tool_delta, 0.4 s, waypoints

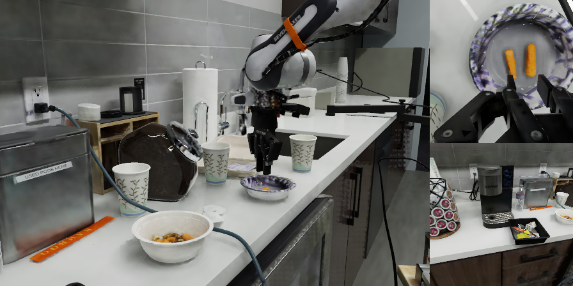R 130 295 1024, 0 100 0, 42 0 -91, 32. Camera 372, 0 21 98, 100 0 0

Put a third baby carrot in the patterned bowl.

R501504499500500499499
